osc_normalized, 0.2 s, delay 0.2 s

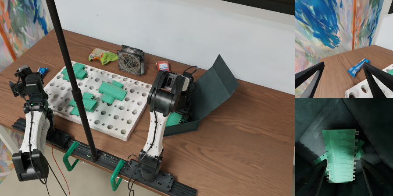R 344 -252 37, 8 3 -100, -4 -100 -3, 80. L 121 445 207, 36 93 -6, 93 -36 -6, 91. Camera -445 -429 1050, 61 26 -75, 40 -92 1

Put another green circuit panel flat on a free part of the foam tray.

[-0.004, -0.002, 0.000, 0.012, 0.000, 0.005, -0.73, 0.000, 0.000, 0.000, 0.000, 0.000, 0.000, -1.00]
